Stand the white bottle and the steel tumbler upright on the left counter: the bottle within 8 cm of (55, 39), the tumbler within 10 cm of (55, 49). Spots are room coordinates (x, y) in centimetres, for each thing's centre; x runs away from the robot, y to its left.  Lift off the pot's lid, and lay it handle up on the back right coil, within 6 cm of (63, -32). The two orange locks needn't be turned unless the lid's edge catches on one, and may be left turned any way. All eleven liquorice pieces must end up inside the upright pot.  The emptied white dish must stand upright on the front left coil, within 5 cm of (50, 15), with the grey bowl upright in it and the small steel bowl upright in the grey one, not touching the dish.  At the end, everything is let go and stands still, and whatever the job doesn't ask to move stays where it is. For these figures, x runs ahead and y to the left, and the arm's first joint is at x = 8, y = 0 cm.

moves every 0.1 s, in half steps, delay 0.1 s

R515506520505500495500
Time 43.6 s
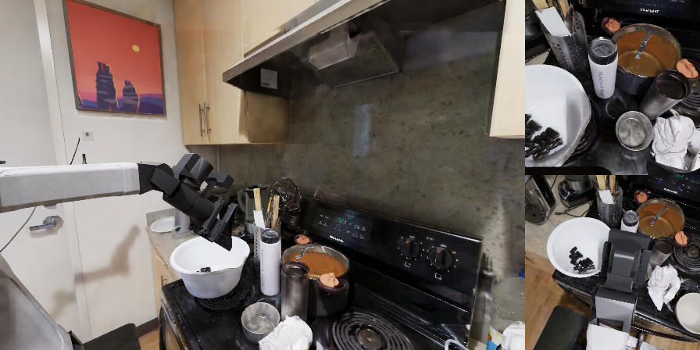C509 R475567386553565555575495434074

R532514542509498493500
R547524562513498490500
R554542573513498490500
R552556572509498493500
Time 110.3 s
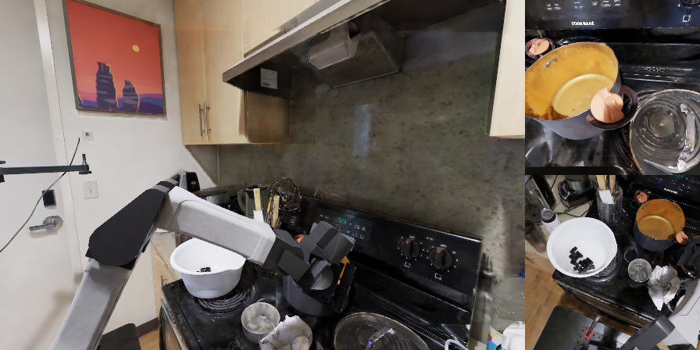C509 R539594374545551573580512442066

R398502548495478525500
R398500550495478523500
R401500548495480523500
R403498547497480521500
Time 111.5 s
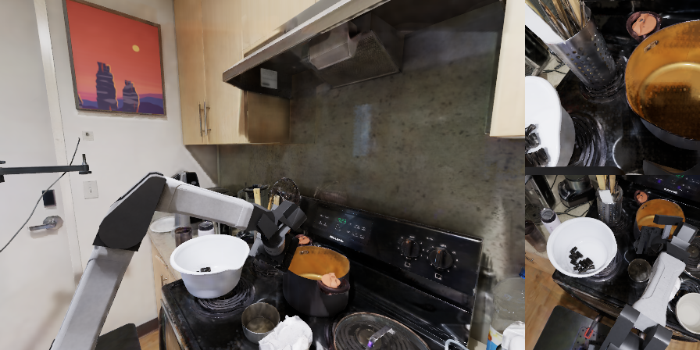C509 R506592406508558581591529471066

R426502546495488521500
R433506541495488521500
R442514534493490519500
R451522525493492519500
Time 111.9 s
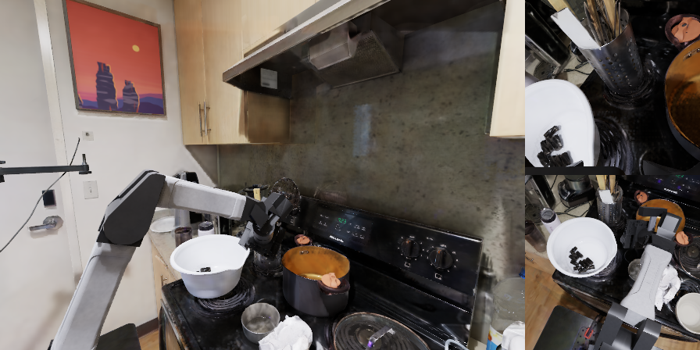C509 R496589416499556583592533479066

R462528515491496519500
R465532509491498519500
R469530506490498517500
R471528506490498515500
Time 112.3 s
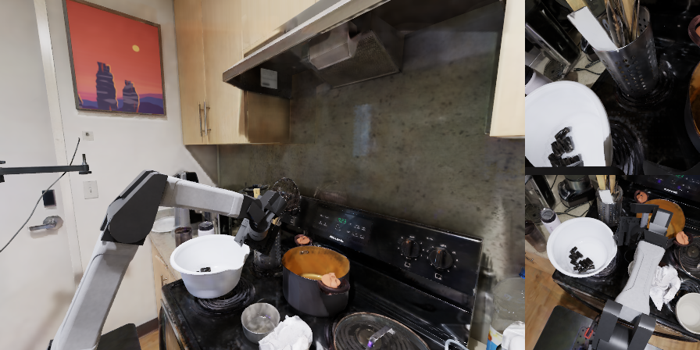C509 R491589420494556582592535483066

R473528506490498515500
R474528503490498515500
R474528503490498515500
R474528502490498515500
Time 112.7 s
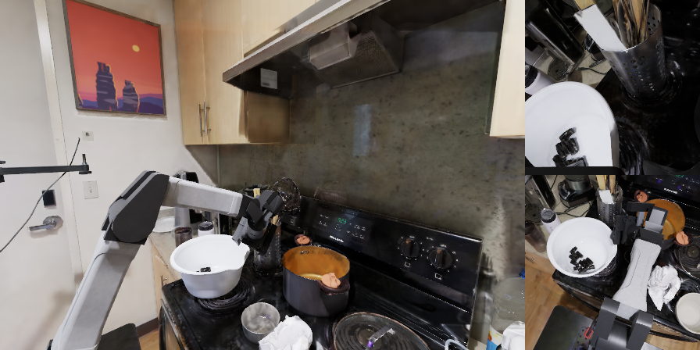C509 R489589423492556582592536485066

R478526499490498515500
R481526494492500513500
R485526490492500513500
R486526488491500511500
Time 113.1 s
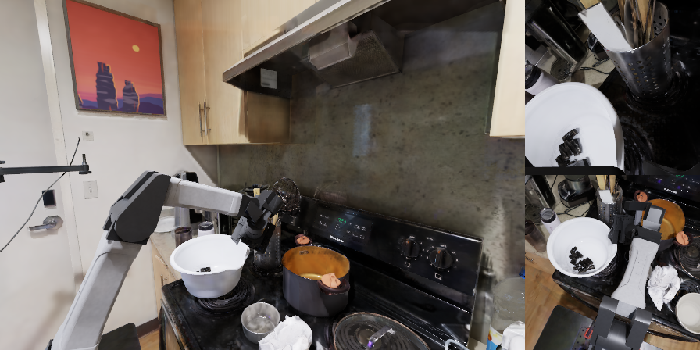C509 R488589425490556582592538486066

R486526488491500511500
R486526488489500512500
R486526490491500511500
R489522491493500509500
R493512495495500505500
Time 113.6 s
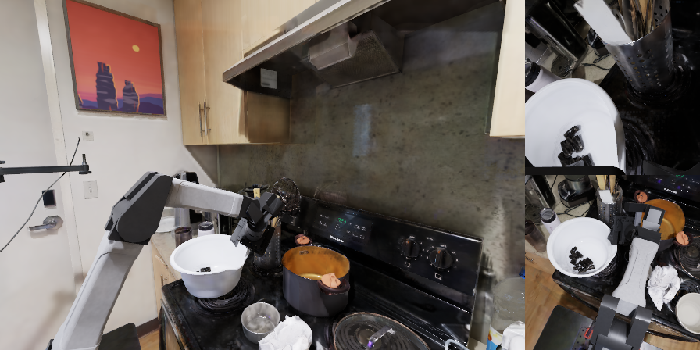C509 R486592424488558581590540485066

R495504497
hold
hold
hold
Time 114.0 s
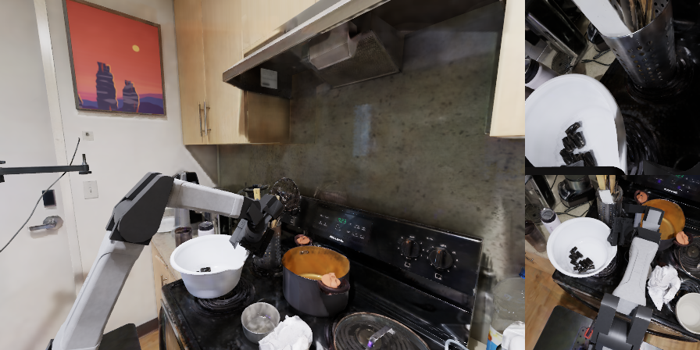C509 R486593423487559580589542484066

hold
R496518513
R491536521
R488552534
R491562538
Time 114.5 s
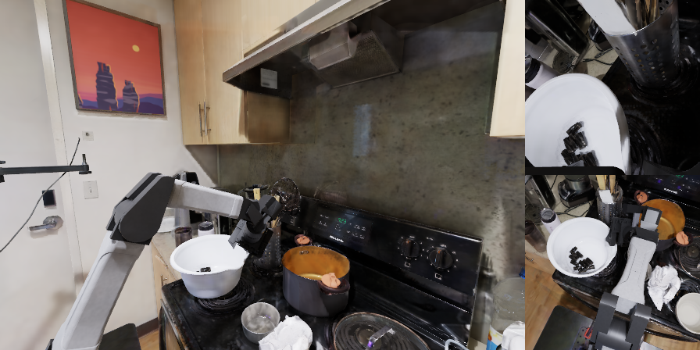C509 R484594425485559579589543485066

R504550530501504496500
R512538529503506494500
R518528528505508491500
R518528528505506489500
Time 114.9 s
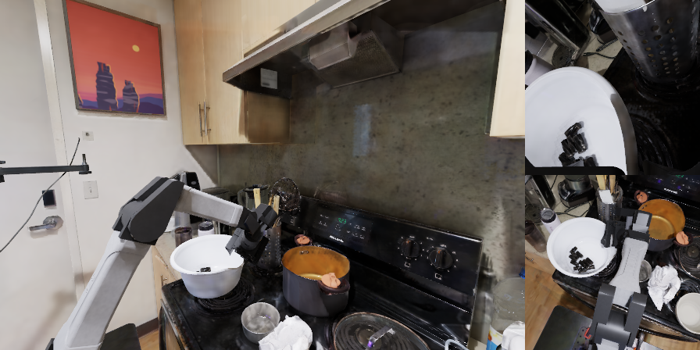C509 R480602429482560578588545485066

R513528522503506492500
R511528519501504492500
R512524516501506492500
R512522516503504492500
